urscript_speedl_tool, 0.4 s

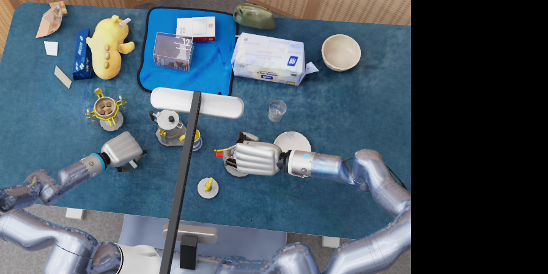R 110 1233 391, -3 93 37, -99 0 -10, 102, tips -21 69 139, -27 162 136, -27 82 75, -44 82 67, -61 88 57. L -219 1481 424, 37 84 -40, 74 0 67, 26, tips 31 94 113, 58 123 134, 54 83 87, 90 89 99, 80 91 59. Camera 1505, 0 95 32, 100 0 0

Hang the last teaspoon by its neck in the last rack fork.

speedl(in_tool([0.000, 0.000, 0.000, 0.00, 0.00, 0.00]), a=5) # right
rq_move(4) # right
set_thumb([0.000, 0.000, 0.000]) # right
set_index([0.000, 0.000, 0.000]) # right
set_middle([0.000, 0.000, 0.000]) # right
set_ring([0.000, 0.000, 0.000]) # right
set_little([0.000, 0.000, 0.000]) # right
speedl(in_tool([0.013, 0.001, 0.021, 0.00, 0.00, 0.00]), a=5) # left
rq_move(174) # left
set_thumb([0.000, 0.000, 0.000]) # left
set_index([0.000, 0.000, 0.000]) # left
set_middle([0.000, 0.000, 0.000]) # left
set_ring([0.000, 0.000, 0.000]) # left
set_little([0.000, 0.000, 0.000]) # left
